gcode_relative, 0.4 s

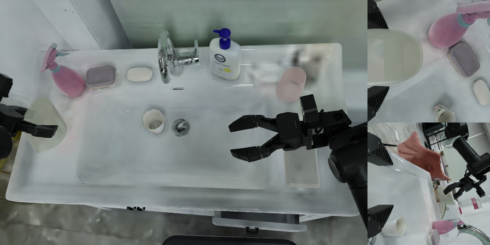R 391 -6 91, -11 97 -20, 97 6 -25, 69. L 440 534 102, 31 -14 -94, -48 -87 -3, 88. Camera 153 5 866, 35 14 -93, 5 -99 -14

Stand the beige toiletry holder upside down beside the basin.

T1 G91 G1 X0.0 Y0.0 Z0.0 A0.0 B0.0 C0.0 S70.3
T2 G91 G1 X0.5 Y1.5 Z-70.0 A3.2 B0.9 C0.1 S71.8
